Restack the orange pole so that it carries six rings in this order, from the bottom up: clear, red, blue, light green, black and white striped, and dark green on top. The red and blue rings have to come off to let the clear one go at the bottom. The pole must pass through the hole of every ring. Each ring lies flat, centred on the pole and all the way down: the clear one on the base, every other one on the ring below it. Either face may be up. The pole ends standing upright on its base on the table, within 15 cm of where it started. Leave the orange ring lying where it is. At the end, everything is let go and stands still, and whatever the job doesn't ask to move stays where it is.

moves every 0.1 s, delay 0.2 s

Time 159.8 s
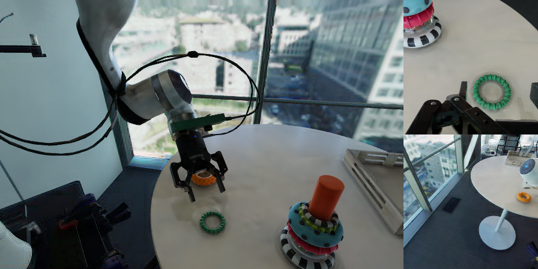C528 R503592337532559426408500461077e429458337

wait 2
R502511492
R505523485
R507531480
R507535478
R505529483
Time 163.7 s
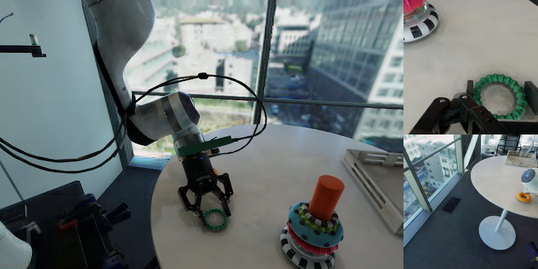C528 R509603331533559426408502460063e435464339

R522423498492502500490
R526425499492502500490
R527428499491503500490
R529432497491503500490
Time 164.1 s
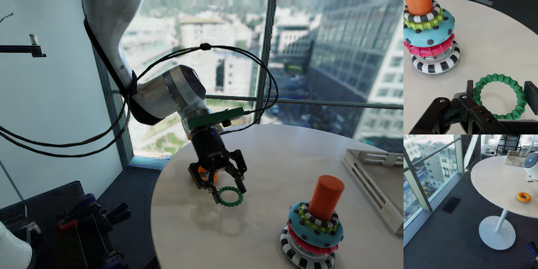C528 R519581331536554424409503459063e430458334

R531434496491503500490
R536440489491503500490
R542445483490503500490
R543456476490502500490
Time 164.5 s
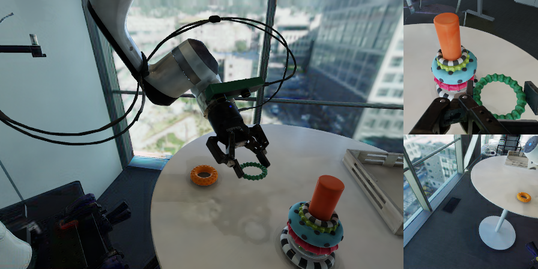C528 R529566331537548421409503459063e428456332

R541468474490502500490
R536479475491502500490
R525486483492502500490
R521490487493502500490
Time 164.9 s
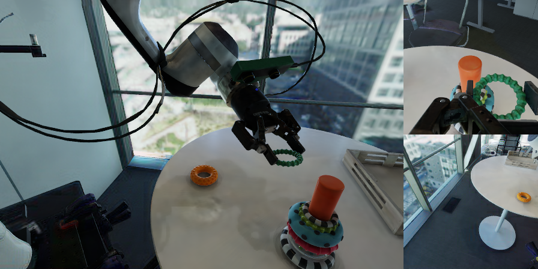C528 R541554324537543418408503460063e430457331

R518491490494501501490
R516491490494501501490
R515491490494501501490
R513491491495501501490
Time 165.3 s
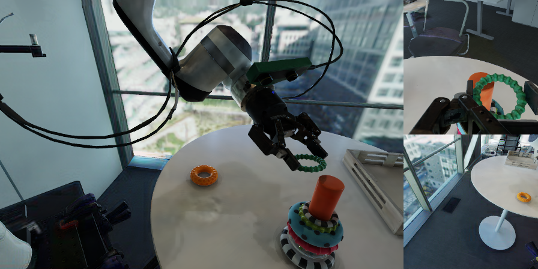C528 R549553319537539416408502461063e435460331

R511491493496501501490
R510491495496500501490
R509491495496500501490
R509491495497500501490
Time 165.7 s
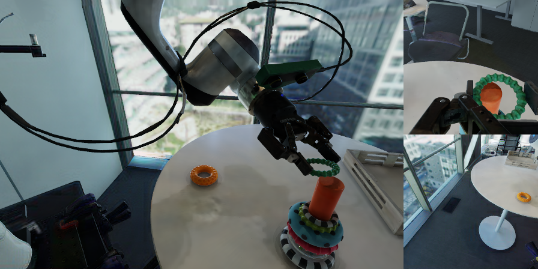C528 R552553316537537415408502461063e437461332

R508492496497500501490
R506492498497500501490
R505493500
R503493501
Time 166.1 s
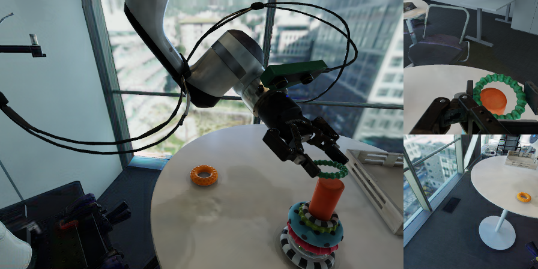C528 R554553314537535414408502461063e438462332

R502493501
R502492501
R502492501
R501493501
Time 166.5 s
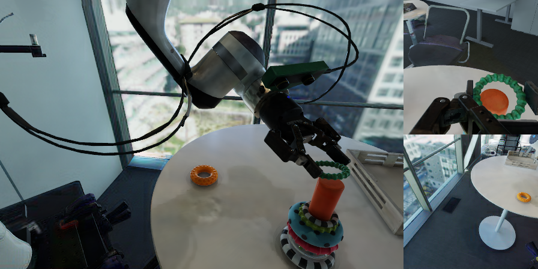C528 R554553314537535414408502461063e438462332

R500495501
R498497501
R497498501
R497499500
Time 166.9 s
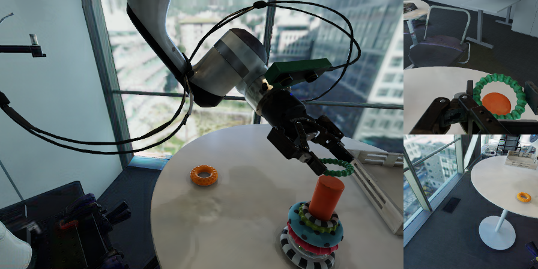C528 R555551314537535414408500460063e438462332

R497499499
R498500499
hold
hold
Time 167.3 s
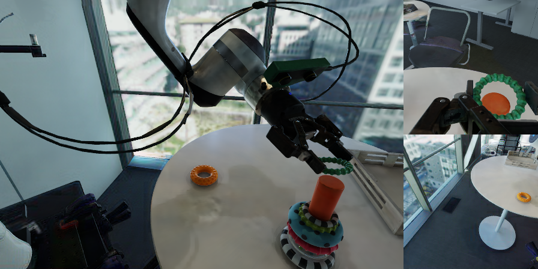C528 R555551315537534414408500460063e438463332

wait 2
R500506500
R501512499
R502516498
R503519496
R505517494504501500490
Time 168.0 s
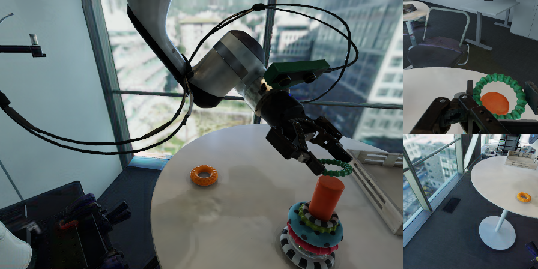C528 R555553314537533413408499461063e439463333

R507514492507500501490
R507513494515500504490
R505514496522500507490
R503514499524500509490
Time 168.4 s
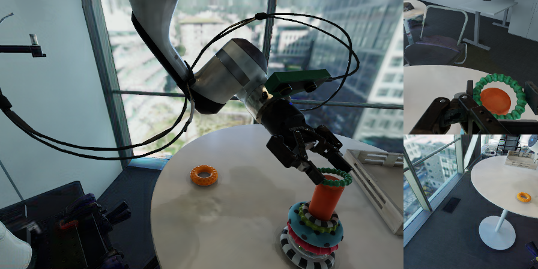C528 R555557312535536414408498462063e440464332

R501513501523499508490
R499518504517498505490
R497524506511498503490
R495524507507498502490
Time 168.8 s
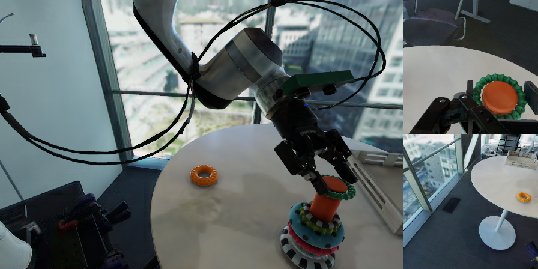C528 R557560310531552421407499463063e440463329

R494526507505498502490
R495526506505498501490
R497524504505499500490
R497521503505499499490
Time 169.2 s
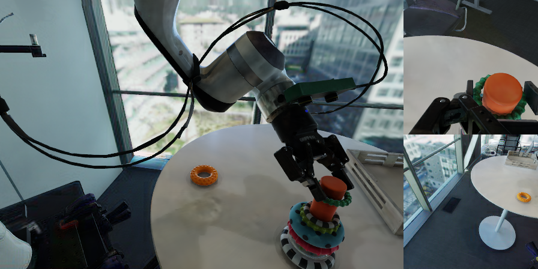C528 R557566311530556423408497462063e442464328

R498519503505499499490
R499517503505499499490
R499516502505499499490
R499516502504499498490
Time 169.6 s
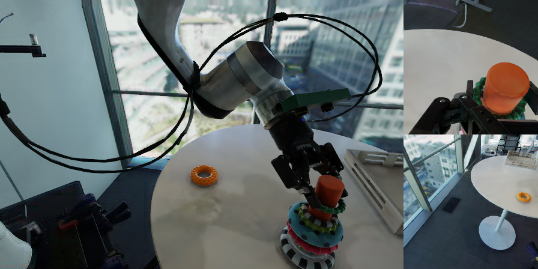C528 R556570312530556423408497462063e443465329

R499514502504499498490
R499511503504499498490
R500508503504499498490
R500506503504499498490
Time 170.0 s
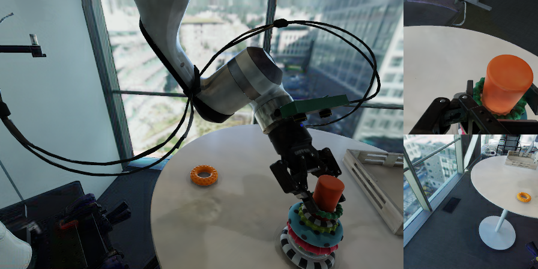C528 R556573311530557423408497462063e444466329

R501505503504499498490
R501505503504499498490
R500505502503499499490
R499503500502499499514
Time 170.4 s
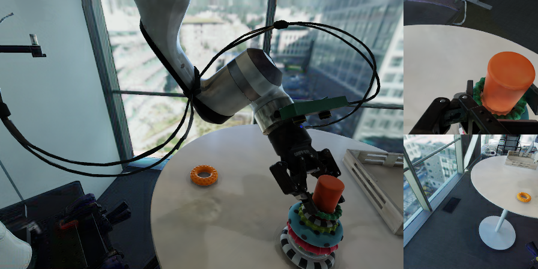C528 R556573312530557424408498462063e444466329

R498501500501499500514
R498499500500499500514
R498497500500499500506
R498497500
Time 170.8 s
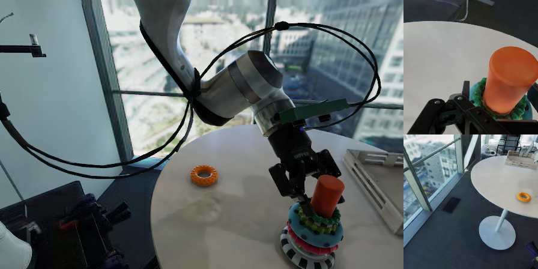C528 R556575312531559425408500462074e444466328

R498497499
R499497499
R499498499
hold
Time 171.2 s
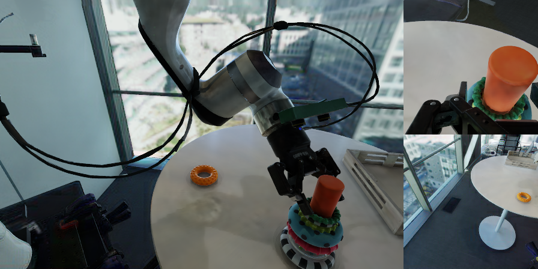C528 R556575312531559426408500461077e444466328

hold
hold
hold
hold
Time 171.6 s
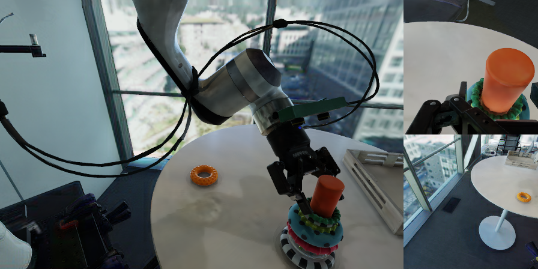C528 R556574312531559426408500461077e443465328

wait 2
R494489516
R488478531
R482474542
R477474544
R475479540499503501500
R479488526499504502500
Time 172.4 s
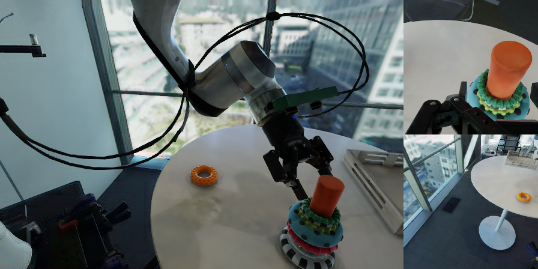C528 R554569322535559427409502458077e441464329

R481492519499504502500
R484494514499505502500
R484495514499505502500
R485494515499505502500
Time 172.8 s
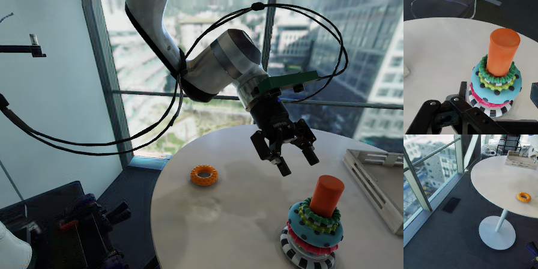C528 R551566330535559427410501457077e438462331

R487494514500504501500
R488494513500504501500
R489495511500505501500
R489495510499505502500
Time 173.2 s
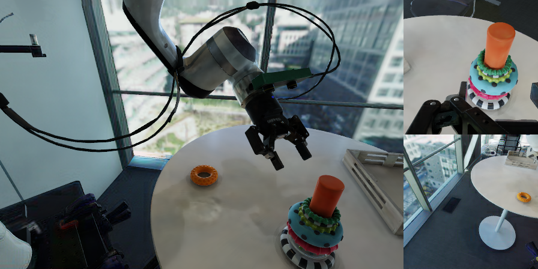C528 R549564334535559427410501457077e437461332

R489495511499505502500
R490496510499504502500
R492497508499504501500
R493498505499504501500
